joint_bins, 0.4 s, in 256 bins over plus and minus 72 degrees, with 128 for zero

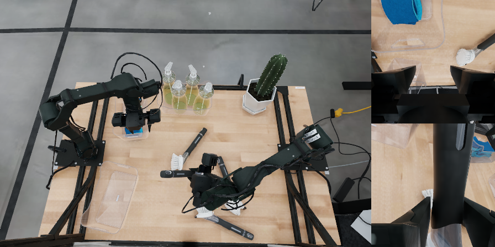R joints 29 109 83 -29 44 15, -118 3 184, 40 70 -60, 90 -18 40, 28. L joints 31 89 73 -80 24 116, 60 212 159, -41 -11 -90, 11 -99 7, 65. Camera -291 27 1039, 40 0 -92, 2 -100 1

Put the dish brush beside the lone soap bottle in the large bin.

128 128 128 128 128 128 0 113 143 146 134 162 137 212
